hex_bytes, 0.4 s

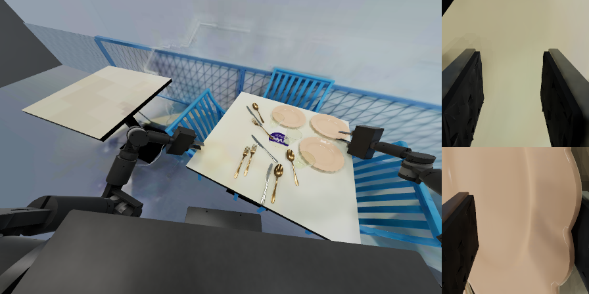R 719 571 474, -8 57 82, 5 82 -57, 36. L -115 562 394, 72 64 25, 61 -76 21, 24. Base. Head 6 54. Camera 603, 0 82 57, 100 0 0

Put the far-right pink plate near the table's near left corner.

7F68088067FB7F97FFA98800800800800800800B63800800800800800
